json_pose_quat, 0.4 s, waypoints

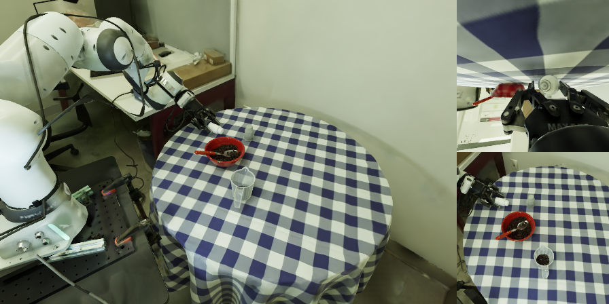R 639 251 20, 36 -74 -56, 90 44 0, 66. Camera 194 -562 672, 41 64 -65, 84 -54 0
{"arm": {"position": [0.639, 0.251, 0.020], "rotation": [0.397, 0.470, 0.749, -0.246], "gripper": 0.066}}

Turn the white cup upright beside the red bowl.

{"arm": {"position": [0.639, 0.248, 0.020], "rotation": [0.391, 0.471, 0.752, -0.246]}}
